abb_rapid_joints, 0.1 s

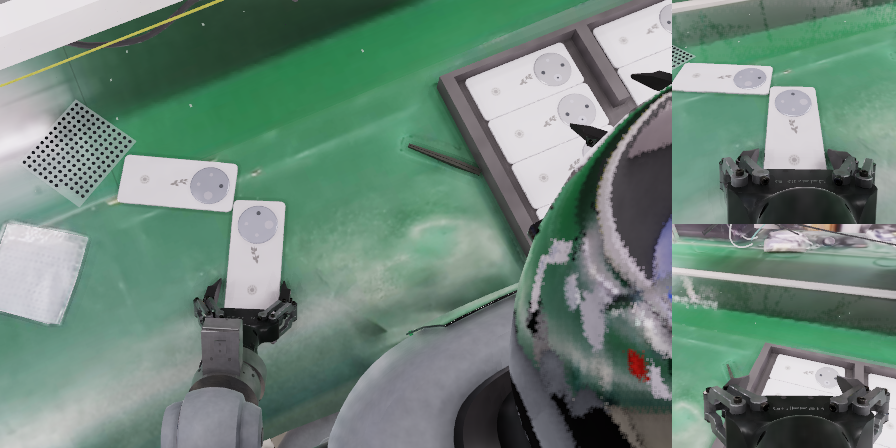R joints -121 72 71 134 20 -33 -38, 293 -343 174, 76 22 -61, 27 -96 -2, 102. L joints 109 -65 -19 -122 -9 32 2, 303 123 6, 64 -33 -69, -45 -89 0, 83. Camera 30 125 1012, 28 -13 -95, -41 -91 0
T_ROB_R: MoveAbsJ [-121.2,71.9,70.6,133.8,19.8,-33.3,-37.9], vmax, fine, tool0;
T_ROB_R: g_MoveTo 101.8;
T_ROB_L: MoveAbsJ [108.7,-65.4,-18.7,-121.6,-9.1,31.5,2.2], vmax, fine, tool0;
T_ROB_L: g_MoveTo 83.0;

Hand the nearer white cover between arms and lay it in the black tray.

T_ROB_L: MoveAbsJ [108.9,-65.4,-18.7,-121.9,-9.0,31.7,2.2], vmax, fine, tool0;
T_ROB_L: g_MoveTo 60.3;
